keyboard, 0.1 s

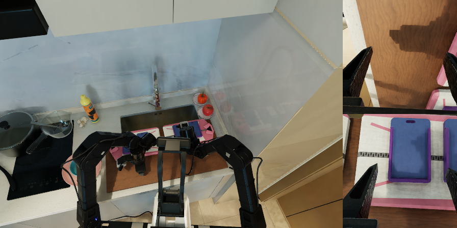R 72 980 537, -16 66 73, 98 0 22, 77. L -138 983 368, 0 100 -1, -20 1 98, 80. Camera 1071, 1 82 57, 100 -1 0

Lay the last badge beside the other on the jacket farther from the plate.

R> r2 s3
